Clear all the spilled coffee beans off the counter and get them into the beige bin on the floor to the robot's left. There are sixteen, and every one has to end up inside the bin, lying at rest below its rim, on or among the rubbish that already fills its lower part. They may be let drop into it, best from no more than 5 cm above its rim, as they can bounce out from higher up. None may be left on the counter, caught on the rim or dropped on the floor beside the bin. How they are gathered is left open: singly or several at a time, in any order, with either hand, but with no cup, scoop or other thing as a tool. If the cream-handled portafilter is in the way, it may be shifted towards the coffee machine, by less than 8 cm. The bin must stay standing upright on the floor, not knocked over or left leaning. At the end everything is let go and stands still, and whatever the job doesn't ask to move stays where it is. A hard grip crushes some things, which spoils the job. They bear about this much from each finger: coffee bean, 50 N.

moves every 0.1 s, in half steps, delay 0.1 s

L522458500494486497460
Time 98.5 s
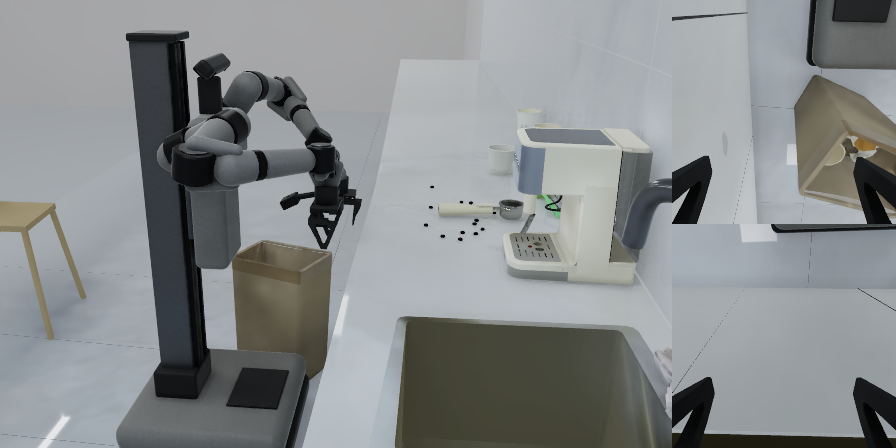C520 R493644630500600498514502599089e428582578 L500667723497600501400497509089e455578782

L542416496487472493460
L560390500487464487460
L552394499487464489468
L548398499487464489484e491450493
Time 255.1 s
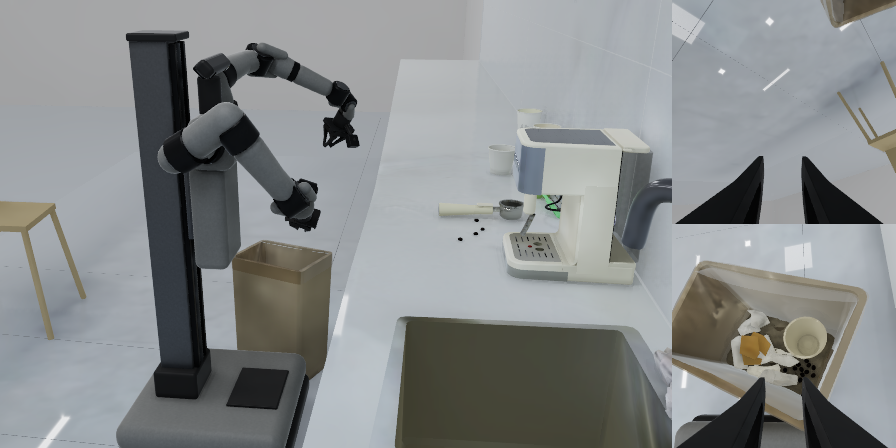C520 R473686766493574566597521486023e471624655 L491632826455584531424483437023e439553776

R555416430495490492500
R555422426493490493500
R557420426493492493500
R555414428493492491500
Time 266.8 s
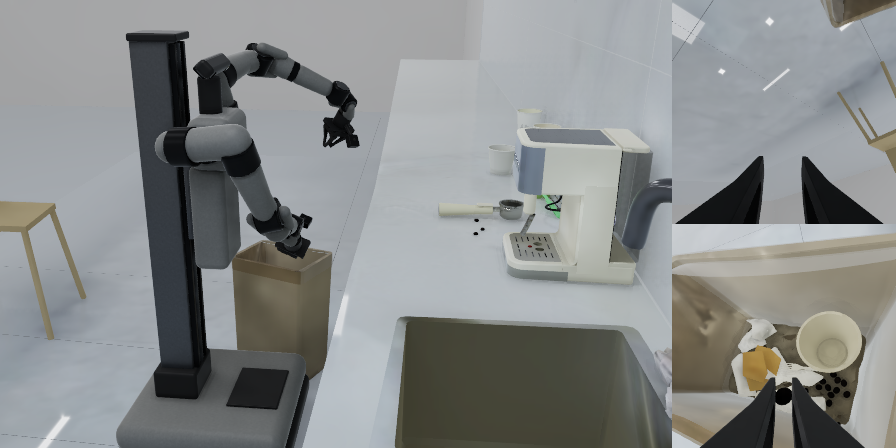C520 R463714777496569573591533475010e455640666 L491632826455584531424483437023e439553776

R499496508
R500496504
R500496504
R500496504
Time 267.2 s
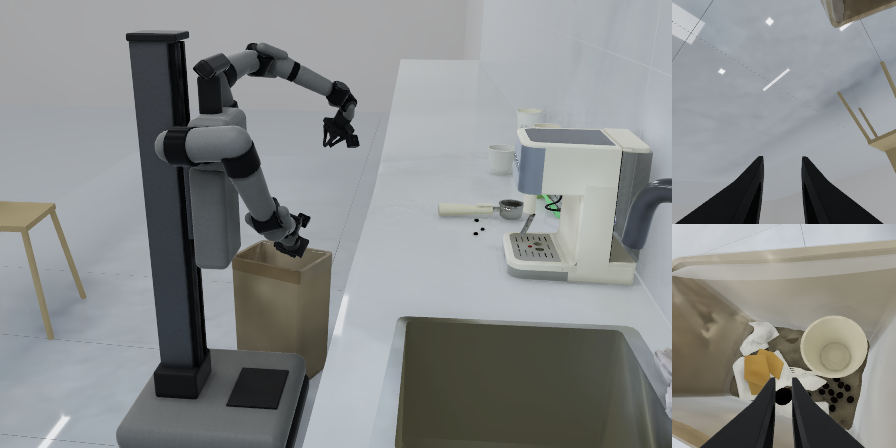C520 R462714778496568573592532475010e454641668 L491632826455584531424483437023e439553776

R500496504
R500496504
hold
hold
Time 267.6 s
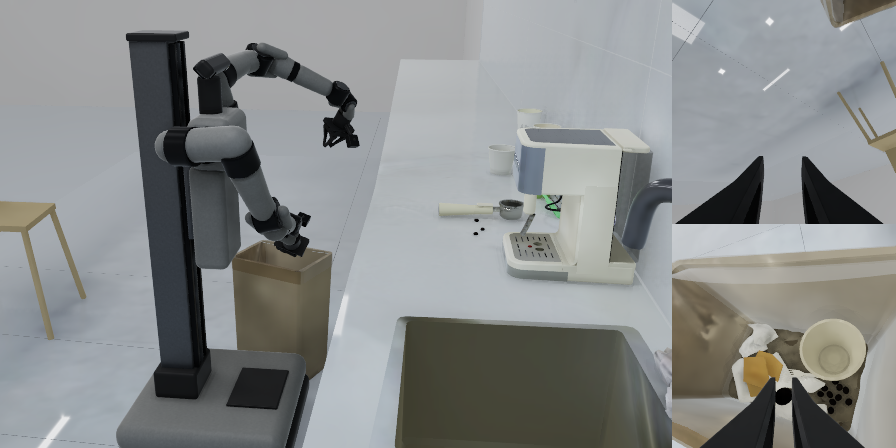C520 R463713778497568573592531475010e454641668 L491632826455584531424483437023e439553776

hold
hold
R500460498500500500515
R500420500500500500515
R524396481502496496512
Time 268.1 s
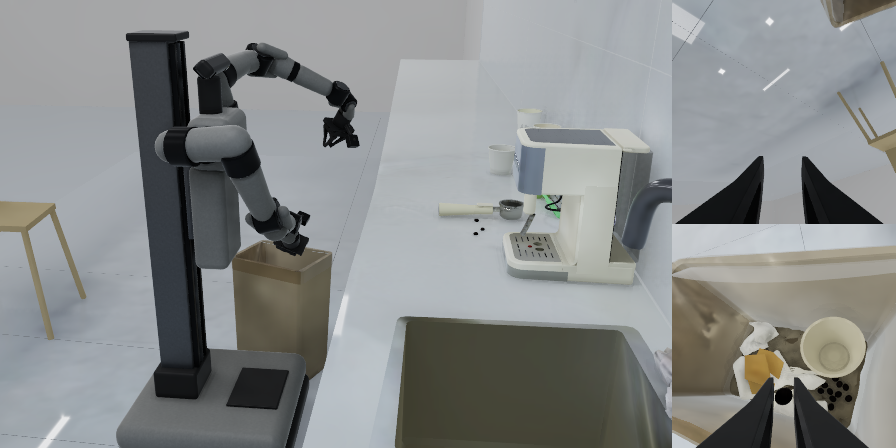C520 R462709778496569572592531475017e455640666 L491632826455584531424483437023e439553776

R548404457499492492500
R567422433495494490500
R563428429493492493500e543468433
R562422435495490492500e538466438
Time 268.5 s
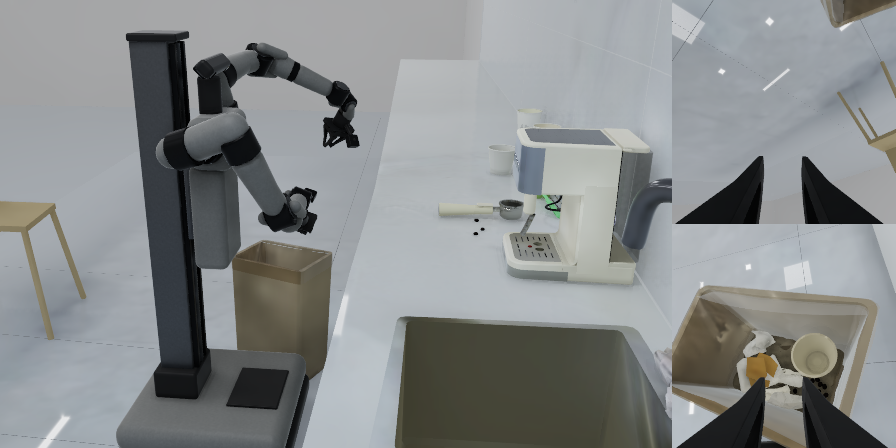C520 R471689771496569573594526480023e464634656 L491632826455584531424483437023e439553776

R558414442497490492500
R556416440497490490500
R556414438497490492500
R558414438497490492500
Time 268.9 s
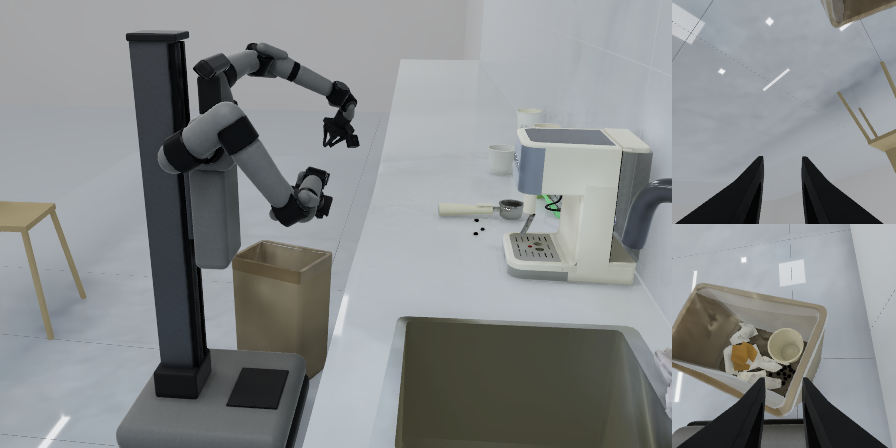C520 R484672760496570571597520486023e472626645 L491632826455584531424483437023e439553776

R558414438495490492500
R556414438495490492500
R556414440497490492500
R556414440497490492500
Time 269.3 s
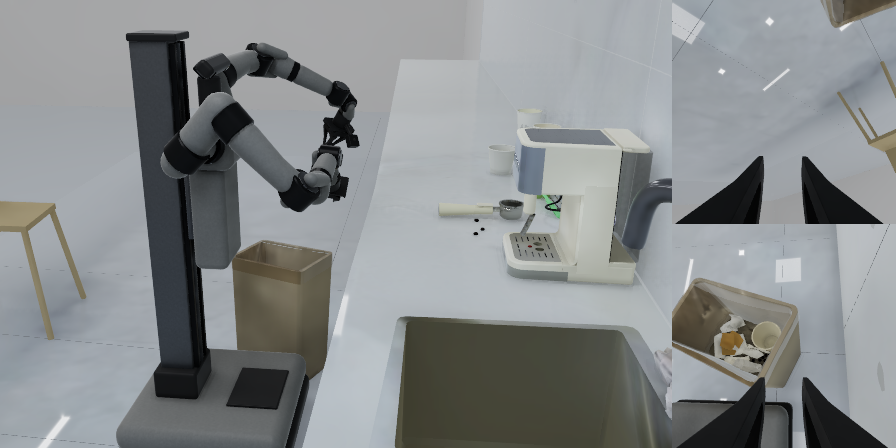C520 R496654749496571570599514492023e477612636 L491632826455584531424483437023e439553776

R556414438495490492500
R556410438495490490500
R556410440497490490500
R558412440497492490500
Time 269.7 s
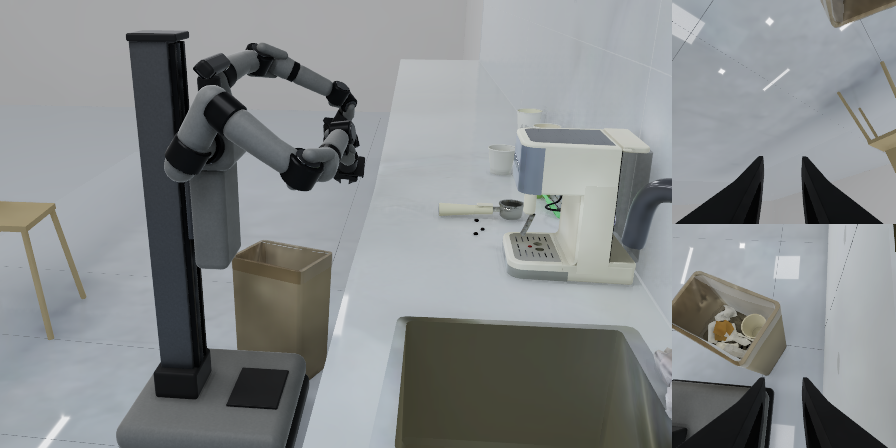C520 R507637738495573569600509498023e479597627 L491632826455584531424483437023e439553776

R560410439497492490500
R560408441497490488500
R560408443497490488500
R542446461497496492500
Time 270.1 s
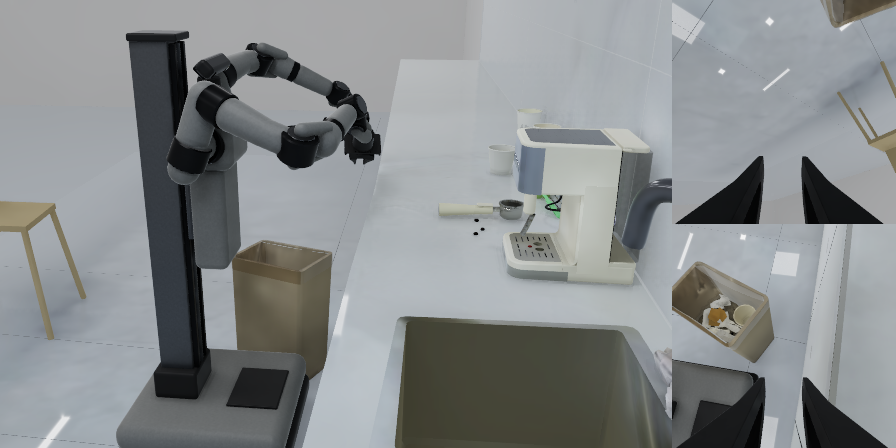C520 R518619727494574567600503506023e478583621 L491632826455584531424483437023e439553776

R516480482
R496500498
R494504501
R494502501
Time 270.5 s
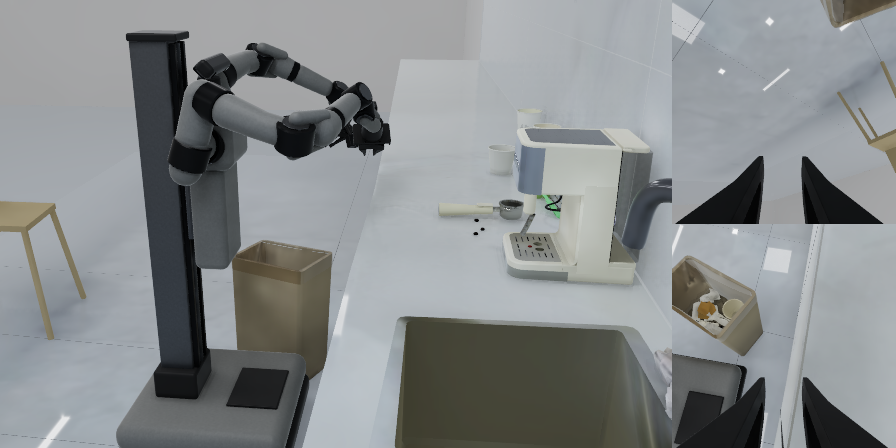C520 R523613723497575566600499506023e476577620 L491632826455584531424483437023e439553776

R494502501
R496502500
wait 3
R523498490502510500500e500504496
R586496457508532497500e499514488
R667496402512562495500e496524476
R733506321512592495500e492532465
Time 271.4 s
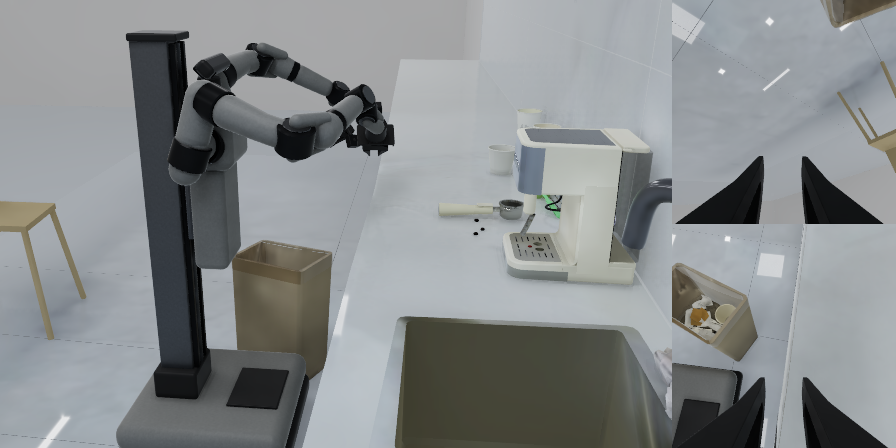C520 R532612720505572569600498495023e476579619 L491632826455584531424483437023e439553776

R651516364506564499500e493522473
R635534327504570504500e491526471
R647548267504588504500e489534471
R617536307502570502500e492524477
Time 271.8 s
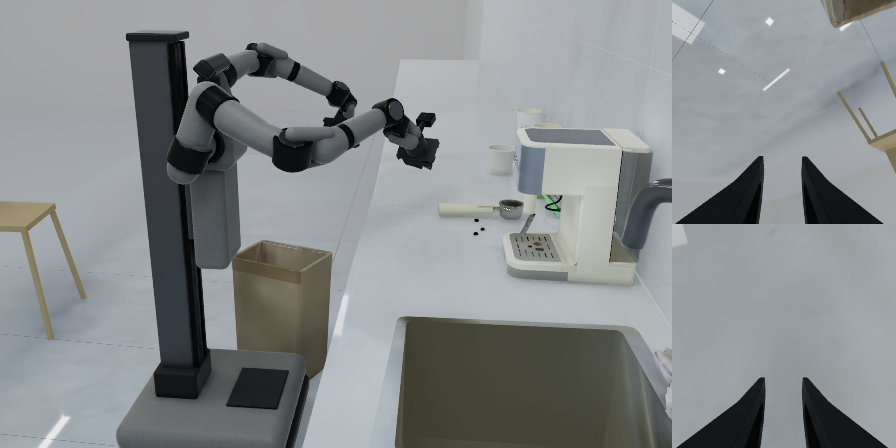C520 R566615688542567561584497446023e475584613 L491632826455584531424483437023e439553776

R579572271495570511500e485526469
R553574275497572512500e490530477
R543572256497576512500e487528475
R509566318495552513500e488518477
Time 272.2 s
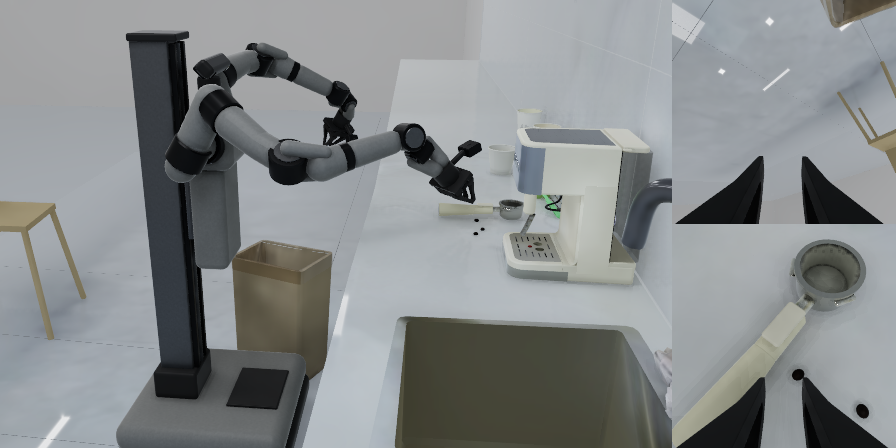C520 R584626642564570532546499411023e473589609 L491632826455584531424483437023e439553776

R495532430499520506500e495510490
hold
R501490510
R501492506
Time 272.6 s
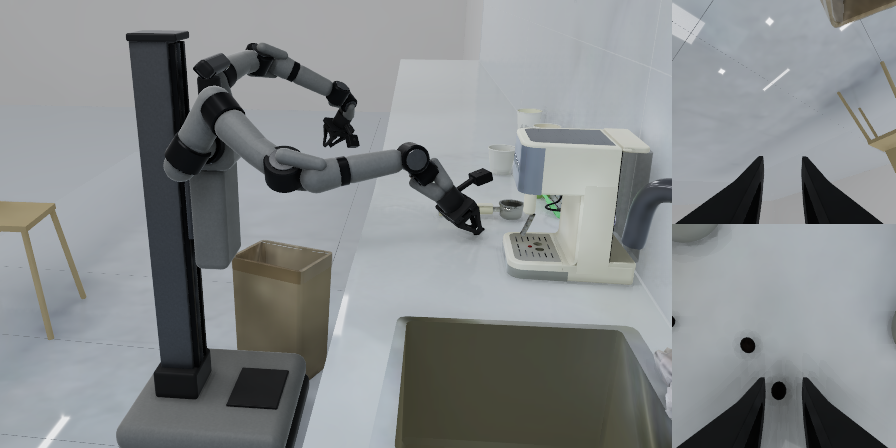C520 R584635625564574521530500405023e471592606 L491632826455584531424483437023e439553776

R500492504
R500494504
R500496502
hold
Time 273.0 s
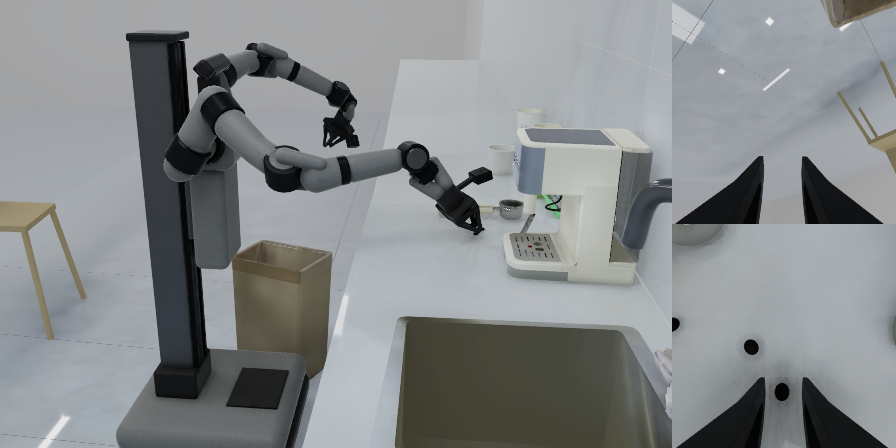C520 R584634625564574520530500405023e471592606 L491632826455584531424483437023e439553776

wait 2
R502508500
R502514502
R502522500
R502522498
R501522494
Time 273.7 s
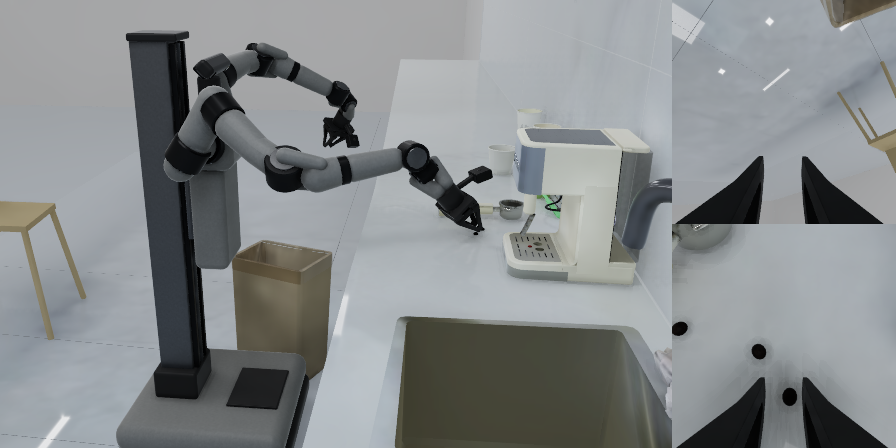C520 R584634627565573521531500405023e471592606 L491632826455584531424483437023e439553776

R501522494
R501516494498502500484
R502512496498502500484
R502508496500500500491
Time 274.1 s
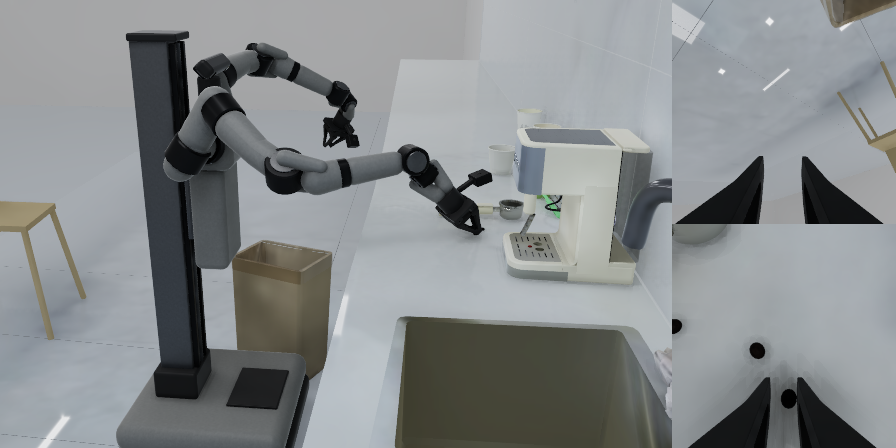C520 R584636627565573521531500405013e471593606 L491632826455584531424483437023e439553776

R499508494
R501508492
R501508492
R494476499
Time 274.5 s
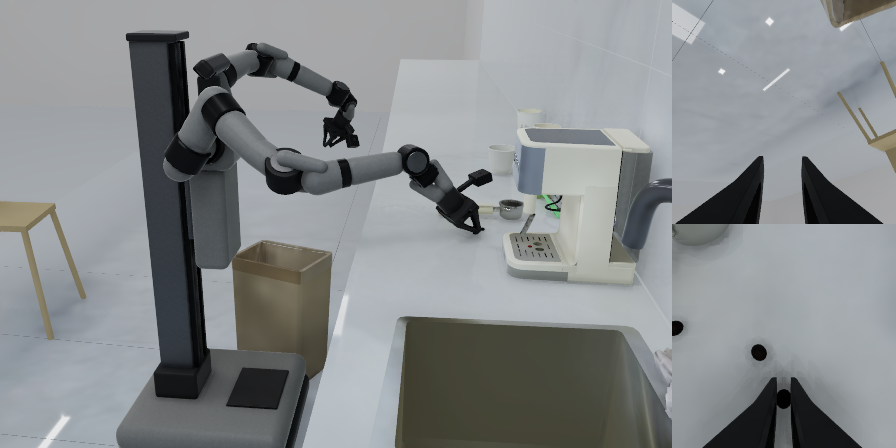C520 R585636627565573521531500405009e471593606 L491632826455584531424483437023e439553776

R486444505
R463422534
R452404557
R466436544
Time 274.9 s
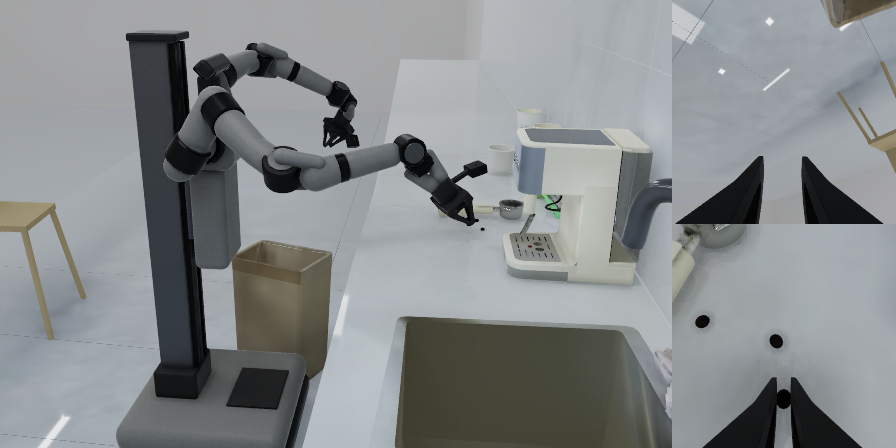C520 R580628631564574521530501405009e470592605 L491632826455584531424483437023e439553776

R487482511
R497504490
R497506490
R497504492
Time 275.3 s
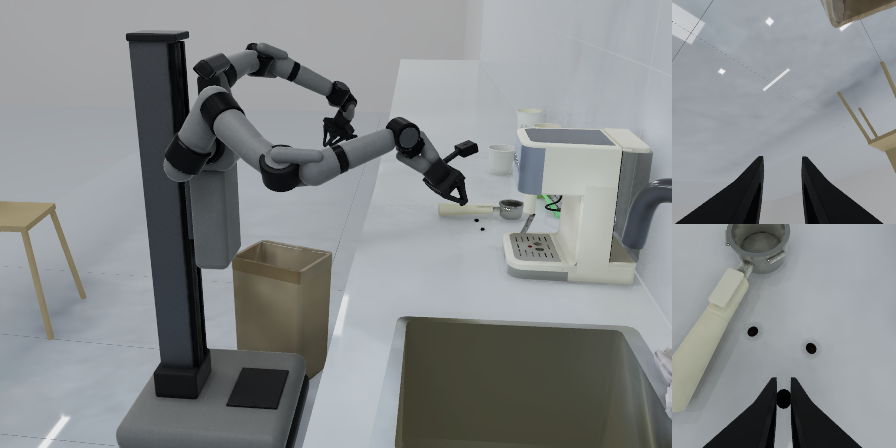C520 R577621636565572522532500405009e469591603 L491632826455584531424483437023e439553776

R499502494
R500502496
hold
hold
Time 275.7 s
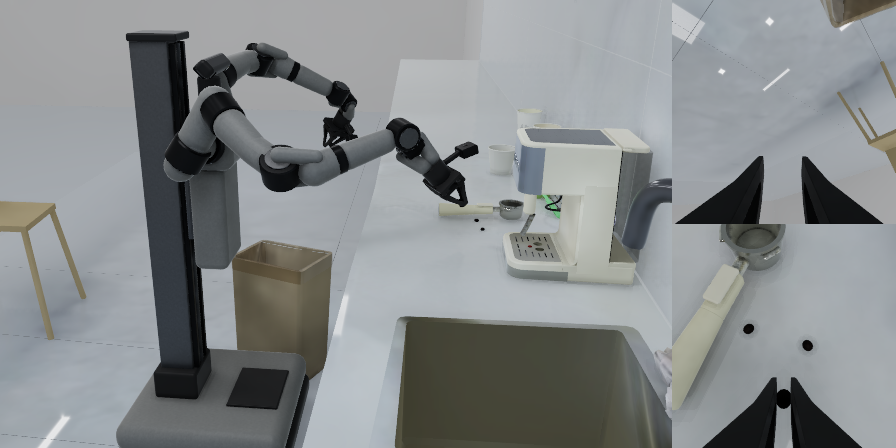C520 R577621635565573522531500405009e470591604 L491632826455584531424483437023e439553776

hold
R490500559500486502500e509500513
R450502710503450506500e529500543
R371504883503406512500e551498585
R390486815509422507500e542498572
R324474812505414508500e539488586
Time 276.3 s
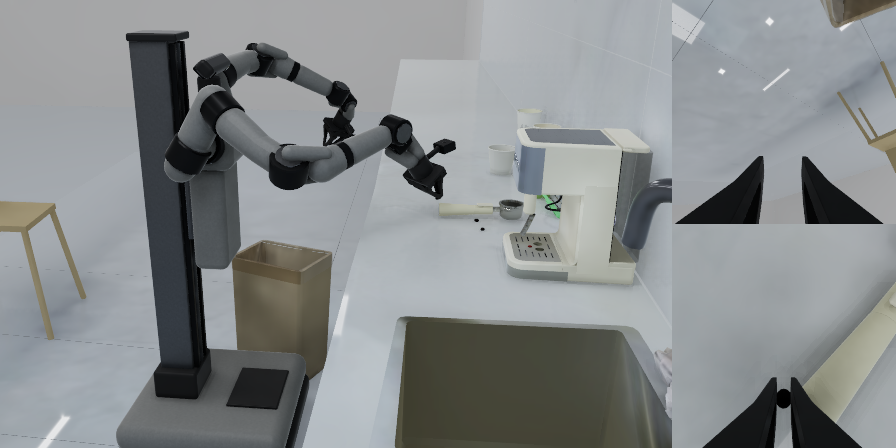C520 R562626678547577543563505423009e474592612 L491632826455584531424483437023e439553776

R248500780491404511500e534480595
R279508732495418513500e526490580
R284488680499428510500e520490576
R371496576492458501500e509484545
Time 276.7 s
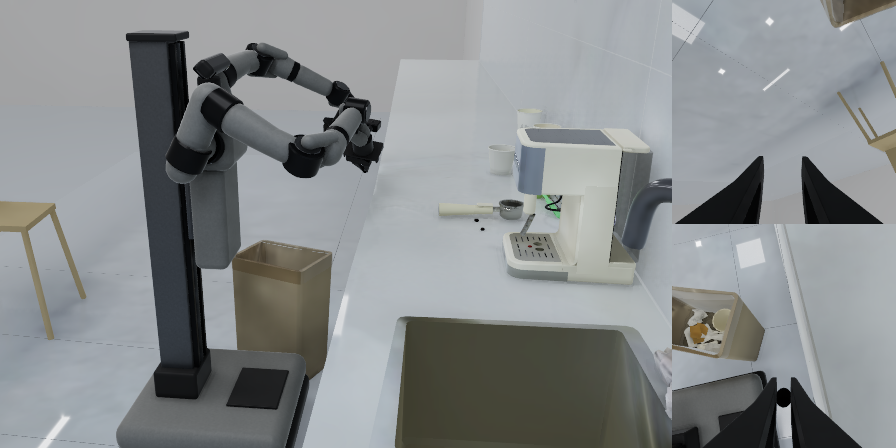C520 R521625727511580559594510469009e481590629 L491632826455584531424483437023e439553776

R395512555492468503500e505494532
R457490529502486502500
R502494500
R504500498
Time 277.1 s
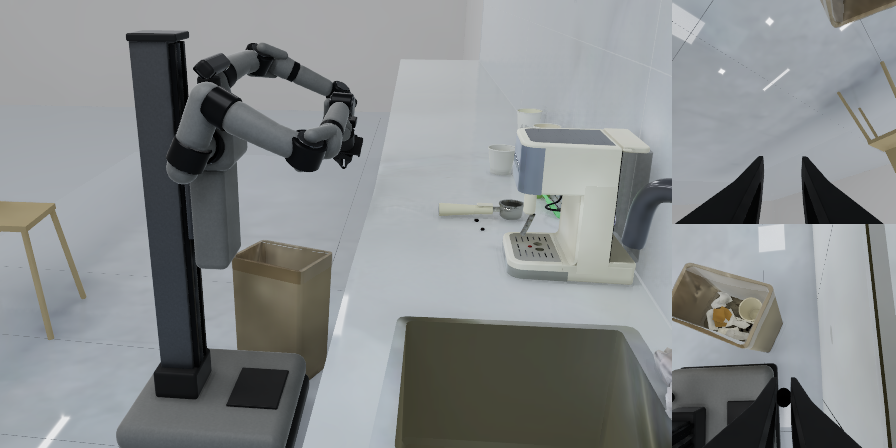C520 R506626736501582557598510484009e482589634 L491632826455584531424483437023e439553776

hold
hold
hold
hold
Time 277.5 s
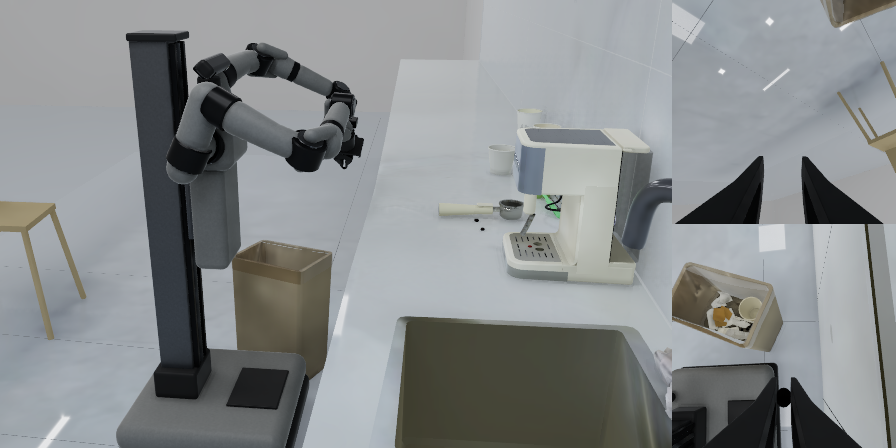C520 R506626736501582557598510484009e482589633 L491632826455584531424483437023e439553776

R502508504502502502500e500508502
R507540513505506506500e501526508
R511586529505510514500e500554518
R502634542506512519500e497582530
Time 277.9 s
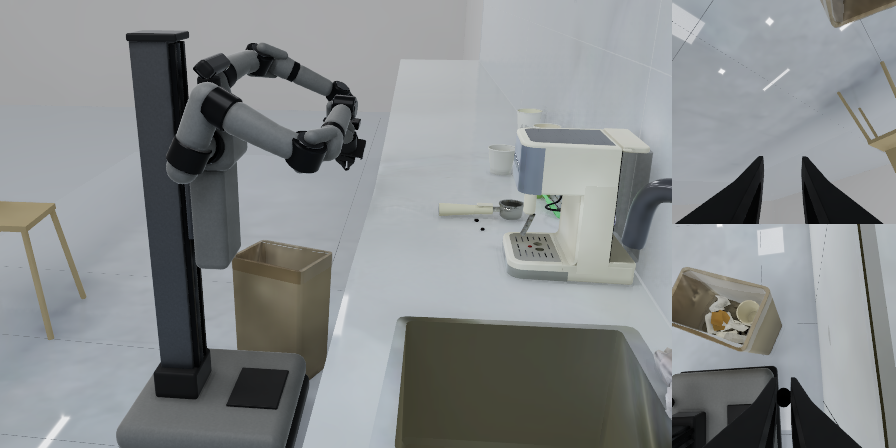C520 R508630737501581558597512481009e481592634 L491632826455584531424483437023e439553776

R486664558510514521500e490602541
R465684568510514521500e479612550
R439698575508512521500e468618560
R412694584510508517500e455614569
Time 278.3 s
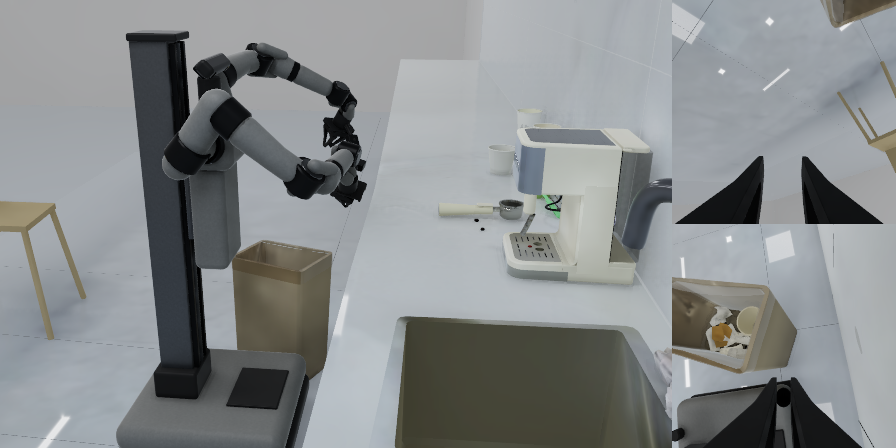C520 R506664746496579562593526472009e479610642 L491632826455584531424483437023e439553776

R387676590509504511500e445604572
R373650592511502505500e437592575
R371614594514500501500e435574575
R379584591514498499500e435558571
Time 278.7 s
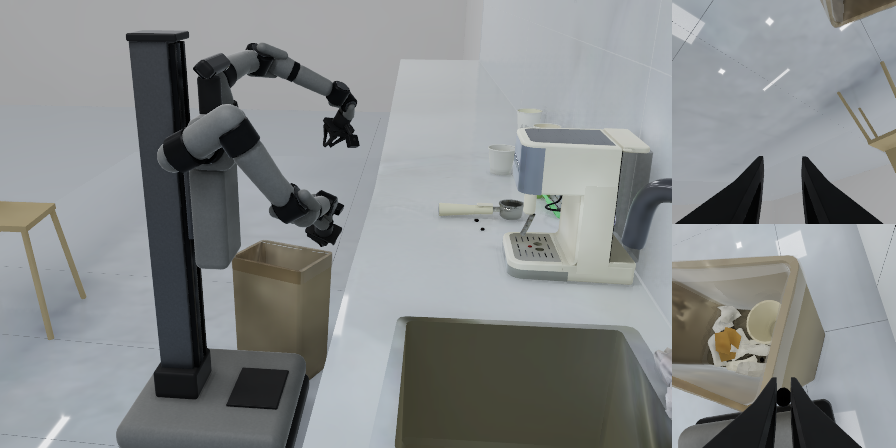C520 R485701761494576565590532471009e469629655 L491632826455584531424483437023e439553776

R396556583514496495500e440544565
R413528575515498492500e449530554
R434510559514498495500e462518540
R464502538508500497500e477508527
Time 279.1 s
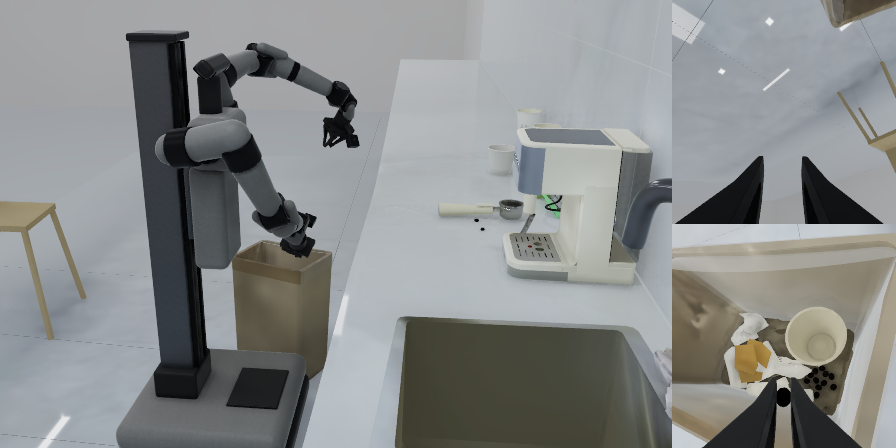C520 R466713775495571571592531476009e458637666 L491632826455584531424483437023e439553776

R486496520e489502513
R497492510
R501494506
R499496506
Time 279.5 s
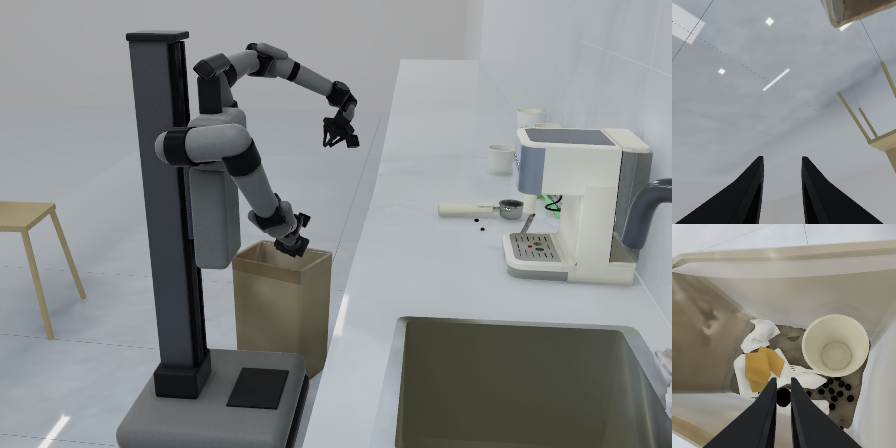C520 R462713778495569572592532476009e456639669 L491632826455584531424483437023e439553776

R498496504
R500496504
R500496504
R498496504
R500496502
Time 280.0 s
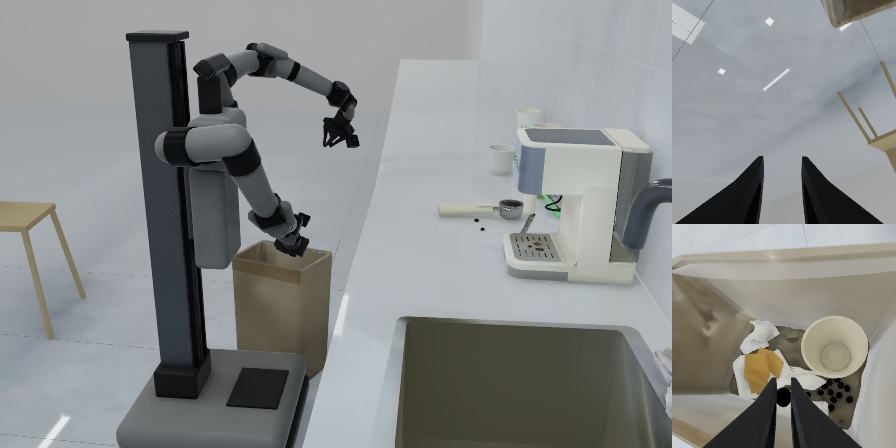C520 R463713778495569572592531476009e456639669 L491632826455584531424483437023e439553776

hold
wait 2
R500462500500500500517
R500422500500500500517
R519408470498496498512
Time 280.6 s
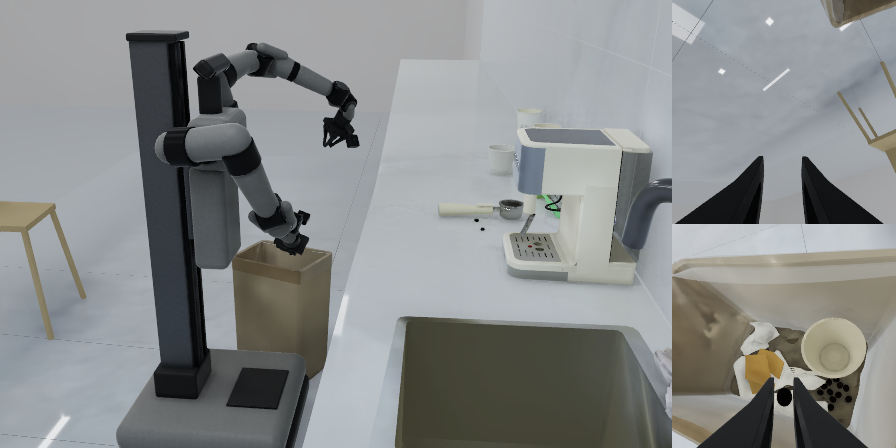C520 R462709778496569572592531476017e457638667 L491632826455584531424483437023e439553776

R544422437495492494500
R561446407489492491500
R560452401489492491500e543464415
R557440410491492493500e536462418
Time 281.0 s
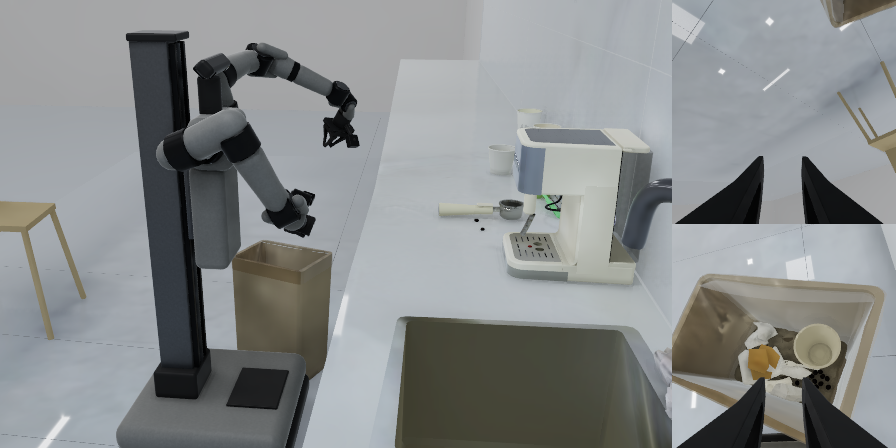C520 R469692768495570571594527481023e466631655 L491632826455584531424483437023e439553776

R554432418493492493500
R550434416491490493500
R551434414491490493500
R555434414493492493500
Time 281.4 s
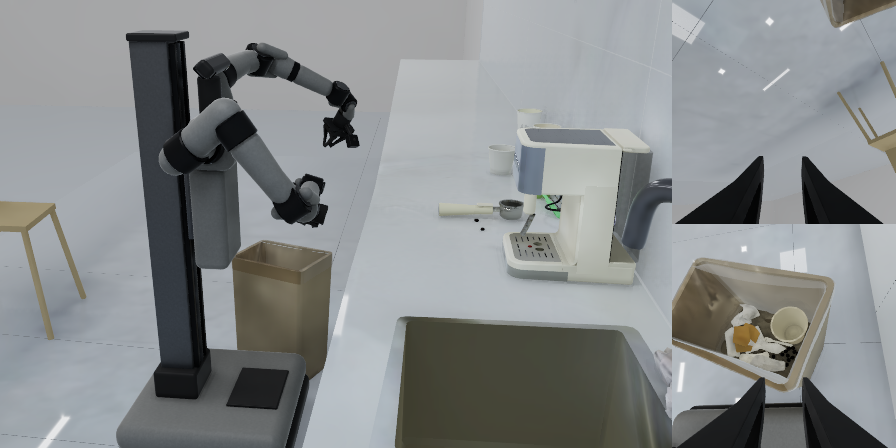C520 R480678753495573568597520485023e473622640 L491632826455584531424483437023e439553776

R553434414493492493500
R551434414491492493500
R553430414491492493500
R554428416493490493500
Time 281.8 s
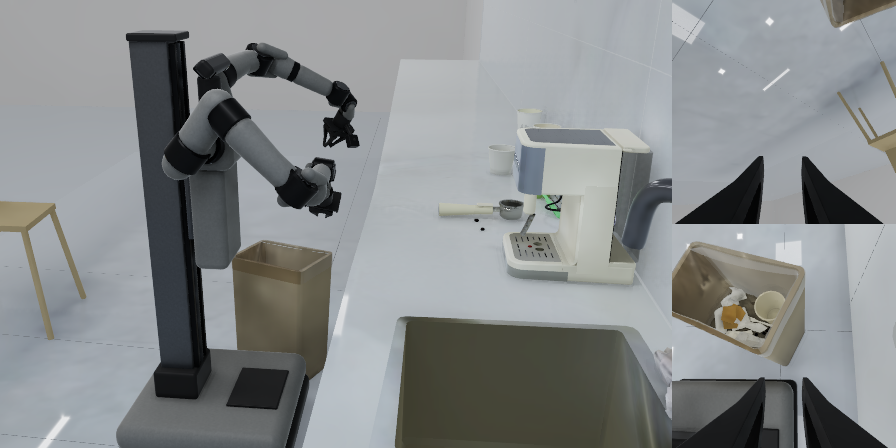C520 R490664737495576565599514490023e476607627 L491632826455584531424483437023e439553776

R553430414491492495500
R553430414491492493500
R556428416493492491500
R554428416493492491500
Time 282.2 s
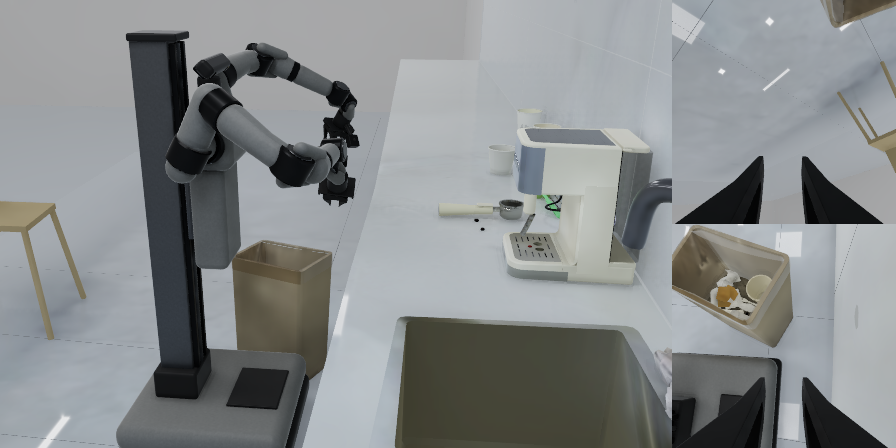C520 R500650722494578562599511496023e474591616 L491632826455584531424483437023e439553776

R556426418493492491500
R554422420493492491500
R554422420495492490500
R554424418495492490500
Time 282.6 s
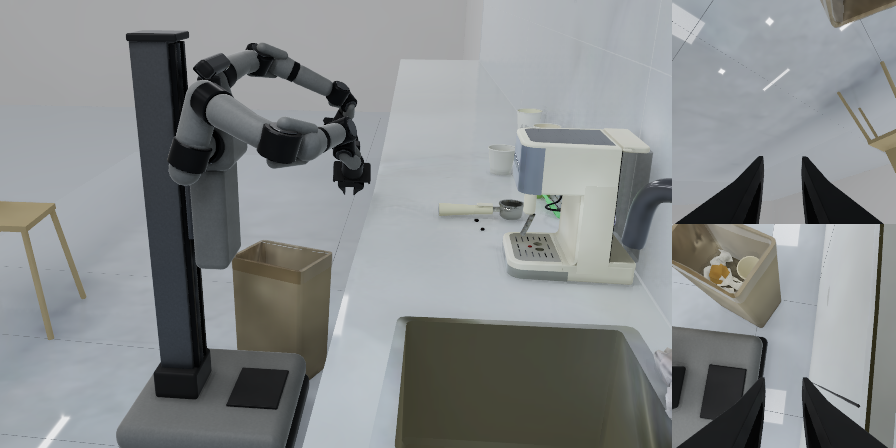C520 R510636706494581558600506502023e468577608 L491632826455584531424483437023e439553776

R556426416493494491500
R537454446495498492500
R518480476
hold
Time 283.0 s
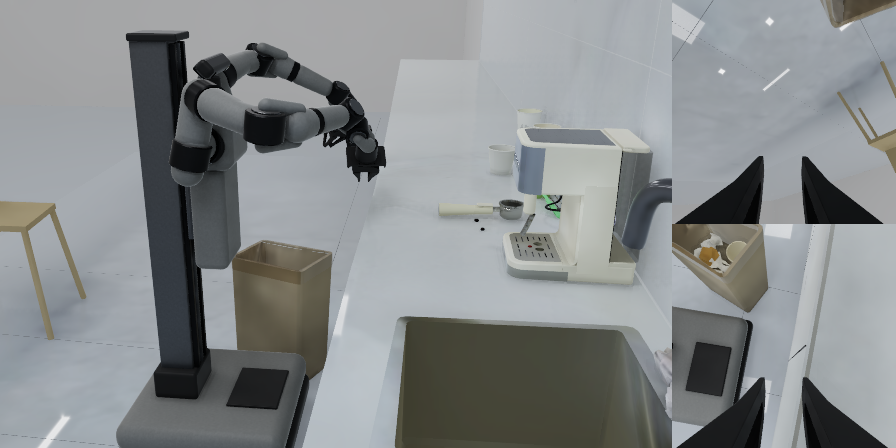C520 R518624694498583556600499506023e461568603 L491632826455584531424483437023e439553776

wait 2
R510498499500502500500e504502502
R546492495504512496500e511508505
R595482486507528489500e517516510
R642470469512544483500e523524512
